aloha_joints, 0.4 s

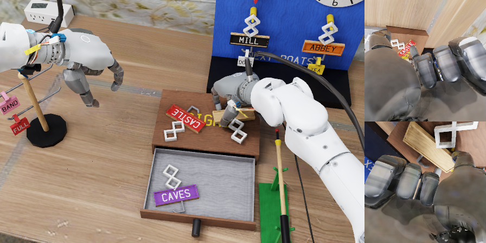R joints -5 -17 -57 -61 -48 1 32, 677 15 66, 2 0 -100, -95 -32 -2, 30, tips -44 -140 233, -42 -182 235, -15 -140 134, 6 -140 130, 26 -146 123. L joints 21 70 32 -97 23 -28 -31, 568 262 210, 2 1 -100, 91 -42 1, 43, tips -45 145 226, -44 199 227, -16 156 126, 5 157 121, 24 162 112. Camera 36 -18 883, 59 12 -80, 20 -98 0
[0.371, 1.225, 0.565, -1.689, 0.404, -0.495, -0.544, 0.46, -0.045, 0.145, 0.226, -0.044, 0.199, 0.227, -0.016, 0.156, 0.126, 0.005, 0.157, 0.121, 0.024, 0.162, 0.112, -0.086, -0.301, -0.999, -1.063, -0.829, 0.021, 0.558, 0.32, -0.044, -0.140, 0.233, -0.042, -0.182, 0.235, -0.015, -0.140, 0.134, 0.006, -0.140, 0.130, 0.026, -0.146, 0.123]

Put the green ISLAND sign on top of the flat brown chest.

[0.371, 1.225, 0.565, -1.689, 0.404, -0.495, -0.544, 0.48, -0.045, 0.145, 0.226, -0.044, 0.198, 0.227, -0.016, 0.156, 0.126, 0.005, 0.157, 0.121, 0.024, 0.162, 0.112, -0.091, -0.296, -1.005, -1.046, -0.831, 0.027, 0.544, 0.19, -0.044, -0.140, 0.234, -0.042, -0.182, 0.235, -0.015, -0.140, 0.134, 0.006, -0.140, 0.130, 0.026, -0.146, 0.123]
